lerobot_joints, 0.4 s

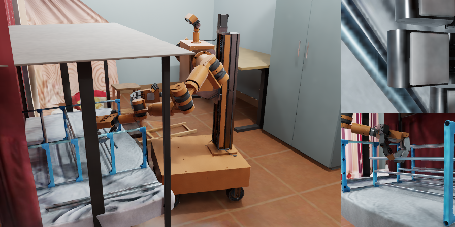R joints 54 -69 -85 -94 19 -27 90, 321 -323 217, -5 99 12, -59 -12 80, 114, tips -131 -31 146, -225 -161 109, -204 -194 105, -174 -219 94. L joints -144 -46 -16 84 23 -15 84, 634 291 155, -36 -7 -93, 85 38 -35, 0, tips -139 69 118, -121 91 110, -67 84 92, -45 108 82. Torso joints 358. Base. Camera 591 2127 964, -17 -92 -34, -98 18 0
{"right_j1.pos": 54.5, "right_j2.pos": -68.9, "right_j3.pos": -85.1, "right_j4.pos": -93.9, "right_j5.pos": 19.0, "right_j6.pos": -27.4, "right_j7.pos": 89.8, "right_grip.pos": 100, "right_thumb_x.pos": -130.7, "right_thumb_y.pos": -30.9, "right_thumb_z.pos": 146.4, "right_index_x.pos": -225.2, "right_index_y.pos": -161.0, "right_index_z.pos": 109.5, "right_middle_x.pos": -203.6, "right_middle_y.pos": -194.1, "right_middle_z.pos": 105.2, "right_ring_x.pos": -174.3, "right_ring_y.pos": -219.1, "right_ring_z.pos": 94.0, "left_j1.pos": -143.7, "left_j2.pos": -45.9, "left_j3.pos": -16.2, "left_j4.pos": 84.3, "left_j5.pos": 23.3, "left_j6.pos": -14.9, "left_j7.pos": 84.2, "left_grip.pos": 0, "left_thumb_x.pos": -138.7, "left_thumb_y.pos": 68.8, "left_thumb_z.pos": 118.1, "left_index_x.pos": -121.1, "left_index_y.pos": 91.4, "left_index_z.pos": 110.1, "left_middle_x.pos": -66.7, "left_middle_y.pos": 83.9, "left_middle_z.pos": 91.7, "left_ring_x.pos": -44.9, "left_ring_y.pos": 108.1, "left_ring_z.pos": 82.4, "t1.pos": 358.1, "forward.pos": 0.0, "left.pos": 0.0, "turn_left.pos": 0.0}

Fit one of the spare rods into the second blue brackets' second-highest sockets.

{"right_j1.pos": 54.5, "right_j2.pos": -68.9, "right_j3.pos": -85.1, "right_j4.pos": -93.9, "right_j5.pos": 19.0, "right_j6.pos": -27.4, "right_j7.pos": 89.8, "right_grip.pos": 100, "right_thumb_x.pos": -131.2, "right_thumb_y.pos": -31.4, "right_thumb_z.pos": 146.0, "right_index_x.pos": -224.9, "right_index_y.pos": -160.8, "right_index_z.pos": 109.7, "right_middle_x.pos": -203.4, "right_middle_y.pos": -194.0, "right_middle_z.pos": 105.3, "right_ring_x.pos": -174.0, "right_ring_y.pos": -218.9, "right_ring_z.pos": 94.2, "left_j1.pos": -143.9, "left_j2.pos": -46.5, "left_j3.pos": -16.1, "left_j4.pos": 83.9, "left_j5.pos": 23.2, "left_j6.pos": -14.9, "left_j7.pos": 84.4, "left_grip.pos": 0, "left_thumb_x.pos": -139.3, "left_thumb_y.pos": 69.1, "left_thumb_z.pos": 117.6, "left_index_x.pos": -121.5, "left_index_y.pos": 92.0, "left_index_z.pos": 110.9, "left_middle_x.pos": -66.7, "left_middle_y.pos": 83.9, "left_middle_z.pos": 91.7, "left_ring_x.pos": -44.8, "left_ring_y.pos": 107.8, "left_ring_z.pos": 81.9, "t1.pos": 358.1, "forward.pos": 0.0, "left.pos": 0.0, "turn_left.pos": 0.0}
